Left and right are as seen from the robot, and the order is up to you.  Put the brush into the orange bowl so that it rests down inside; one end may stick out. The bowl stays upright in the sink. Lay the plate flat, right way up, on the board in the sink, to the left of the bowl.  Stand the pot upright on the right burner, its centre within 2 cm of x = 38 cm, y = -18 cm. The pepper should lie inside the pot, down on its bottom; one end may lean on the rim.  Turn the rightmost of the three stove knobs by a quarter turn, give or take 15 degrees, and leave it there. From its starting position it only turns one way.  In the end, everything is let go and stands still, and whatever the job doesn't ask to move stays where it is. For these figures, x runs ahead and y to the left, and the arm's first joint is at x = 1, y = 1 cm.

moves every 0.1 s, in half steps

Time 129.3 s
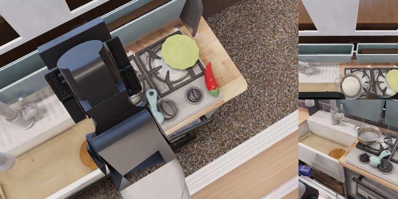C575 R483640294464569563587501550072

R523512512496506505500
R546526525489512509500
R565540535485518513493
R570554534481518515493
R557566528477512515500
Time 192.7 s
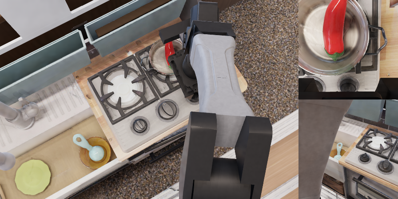C575 R536690302496600503592502540035

R501498506
hold
hold
hold
R500498500500500500466
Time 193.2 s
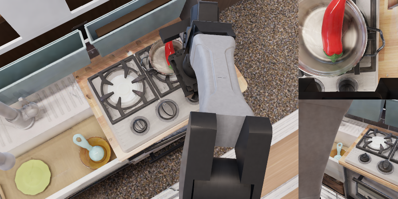C575 R536690302497600504591501540035

R500498500500500500466
R500498500500498500479
R503498501502498499494
R503498501502498499494
R503498501502498499494
R503498501500518500494
R503498501498538501494
R503498501497572504494
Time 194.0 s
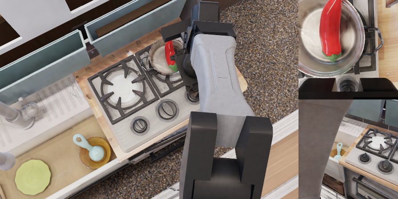C575 R536690302496600504594502534007

R501498502497600506495
R501498502495626507495
R503498501495640507495
R503498501493646508495
R503498501493648508495
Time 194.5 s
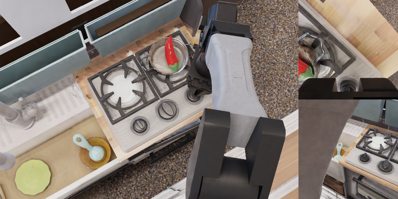C575 R536690302496600505596506471007

R503498498493638508495
R503498498495628507495
R503498498496604505495
R503498498495586503495
R505498497496558500495
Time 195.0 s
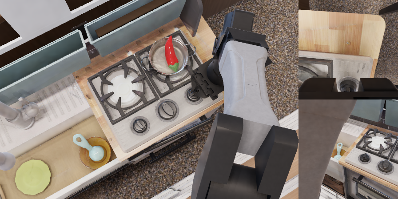C575 R535690303495600505552507415006

R504498495497536499495
R504498495499522498495
R504498495499516498495
R504498495499512498495
R504498495501510497495
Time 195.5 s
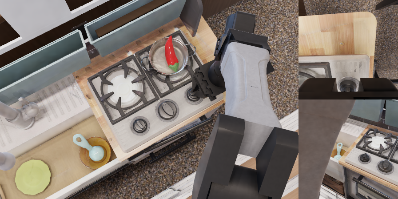C575 R535690303495600504543506410006

R504498495501508497495
R504498495
R504498495
R504498495
R504498495
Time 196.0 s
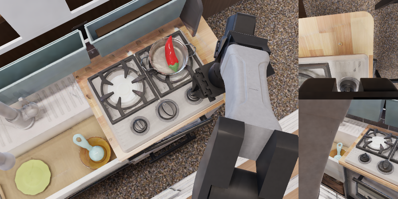C575 R535690303495600505541507409007

R504498495
R504498495
R504498495
R504498495
R504498495
R503498496
R503498496
R503498496
R503498496
R503498496
R503498496
R503498496497500499515
R503498496499500498515
R503498498499500498514
R488496507503498505500
R485496506501496506500
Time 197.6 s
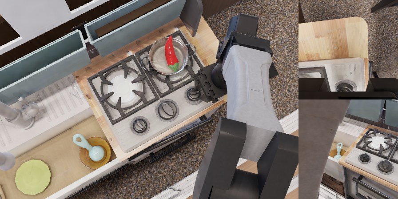C575 R538690302499600504540504408020

R487498505501498506500
R487496505501498506500
R487498505501498506500
R487474505501498506500
R489450504
R493422499500498504506
R495402496502498503506
R498392497504500503509
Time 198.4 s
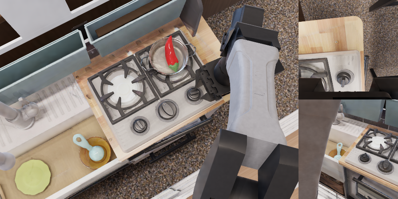C575 R537680301498600503541503409026

R500392496504500503505
R500428496
R500462496
R498488497
R498496505
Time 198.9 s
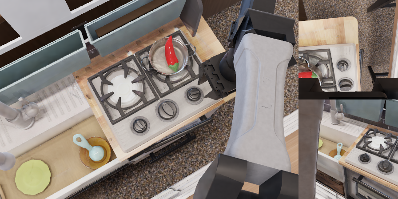C575 R537669298498600502542502409030

R501498513505502504500
R502498515506502503500
R503498517508502502500
R500498516506502503500
R498498517506500503500
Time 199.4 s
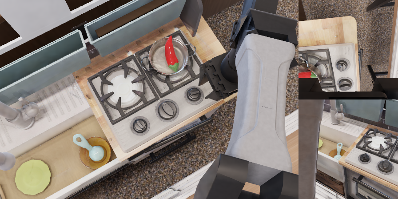C575 R537669298497600502541503409030

R500498516505500502500
R500502512
R500504509
R500506504
R501506502
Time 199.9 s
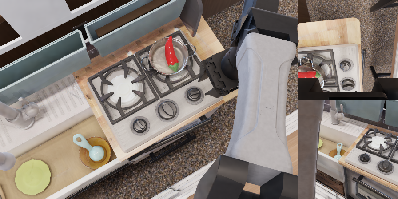C575 R537668300497600505541506409030

R500506500
R500506500
R499506498
R499504498
R499504498
R499504498
hold
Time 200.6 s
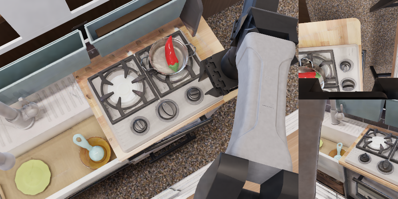C575 R537668300497600504541505409030

hold
hold
hold
hold
hold
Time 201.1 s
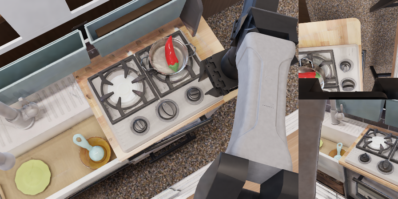C575 R537668300497600504541505409030

hold
hold
hold
hold
hold
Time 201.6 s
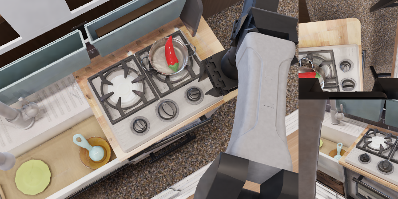C575 R537668300497600504541505409030

hold
hold
hold
hold
hold
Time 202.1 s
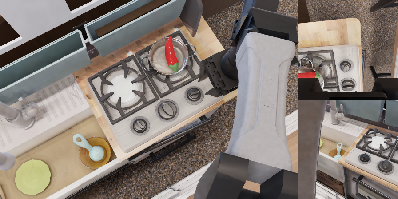C575 R537668300497600504541505409030

done
